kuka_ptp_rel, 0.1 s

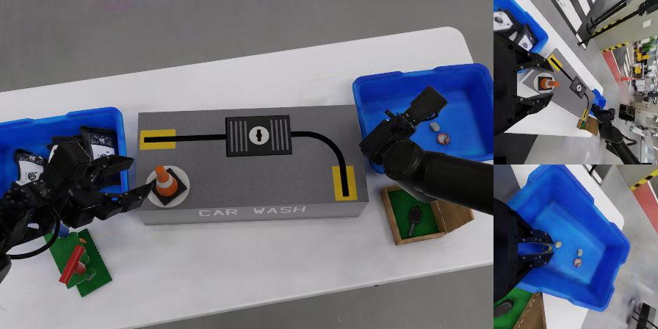R joints 107 -144 -68 -71 -154 -26 -59, 548 -353 23, 24 -44 -87, -86 -51 2, 21. L joints 57 110 34 -109 73 5 -22, 485 211 243, 40 -66 -64, -86 -51 -1, 55. Camera 139 71 1118, 36 -6 -93, -16 -99 0

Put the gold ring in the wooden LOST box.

R: PTP_REL {A1 -0.69, A2 0.75, A3 0.12, A4 -1.22, A5 0.30, A6 -0.08, A7 -0.17}
R: GRIP(0.0)
L: PTP_REL {A1 0.62, A2 0.66, A3 0.17, A4 0.27, A5 0.24, A6 -0.24, A7 0.21}
L: GRIP(55.7)
